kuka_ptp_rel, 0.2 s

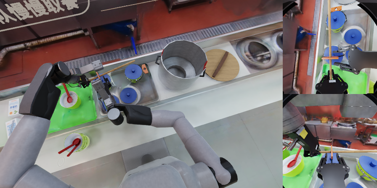R joints 51 1 -64 -87 61 25 -68, 577 122 152, 95 16 -26, 16 -99 0, 40. L joints -118 31 125 -66 -46 26 -61, 600 192 144, 29 -16 -94, -95 -11 -28, 9. Camera 187 4 845, 32 -11 -94, -31 -95 0

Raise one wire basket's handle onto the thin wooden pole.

R: PTP_REL {A1 -0.38, A2 1.54, A3 0.06, A4 -2.56, A5 0.55, A6 0.82, A7 0.50}
R: GRIP(40.4)
L: PTP_REL {A1 -0.02, A2 0.05, A3 0.00, A4 0.04, A5 0.02, A6 0.00, A7 0.08}
L: GRIP(0.0)
